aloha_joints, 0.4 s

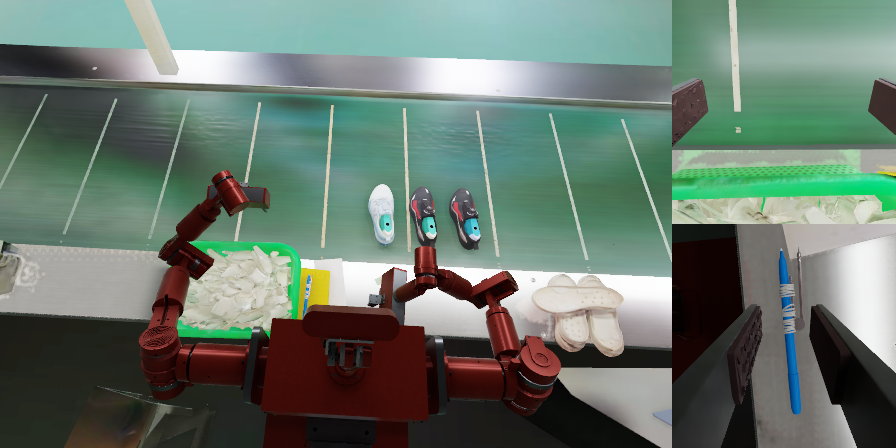R joints 153 -86 -137 -111 72 115 4, 219 -82 91, 1 35 -94, 100 -9 -2, 28. L joints -144 -77 133 -103 -39 119 -54, 503 316 181, 28 -1 -96, 0 -100 1, 94. Camera -109 26 1298, 46 1 -89, 5 -100 1
[-2.507, -1.343, 2.326, -1.802, -0.685, 2.077, -0.940, 1.00, 2.670, -1.497, -2.385, -1.932, 1.259, 2.001, 0.064, 0.29]

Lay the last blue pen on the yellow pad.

[-2.507, -1.349, 2.329, -1.800, -0.684, 2.076, -0.942, 0.99, 2.603, -1.442, -2.309, -1.975, 1.260, 2.022, -0.113, 0.29]
